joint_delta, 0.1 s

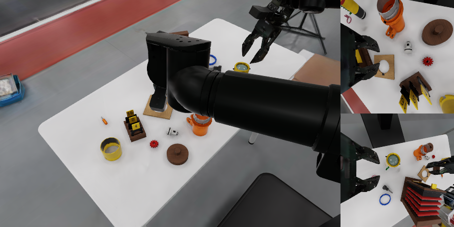R joints -34 -66 41 -117 -15 52 56, 430 -270 150, 15 35 -92, 95 -32 4, 47. L joints 95 162 73 -63 -108 -50 17, 549 75 56, 14 -22 -97, 85 53 0, 45. Camera 73 535 789, 45 -44 -77, -70 -71 0

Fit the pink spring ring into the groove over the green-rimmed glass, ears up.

R575498438512433521404496 L500500500500500500500499
